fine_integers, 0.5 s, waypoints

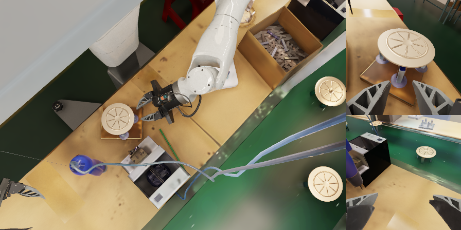R 255 -498 217, 68 43 -60, 52 -85 -2, 79. L 220 -105 57, -40 -71 -57, -91 37 17, 31. Camera 457 -199 968, -17 17 -97, 72 70 0
25536,-49783,21690,-25071,-6863,-12439,7880,22046,-10511,5652,13179,-17910,4764,3085

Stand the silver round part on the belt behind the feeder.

25536,-49783,21690,-25071,-6863,-12439,7880,20071,-9480,6382,16430,-10348,3348,3150
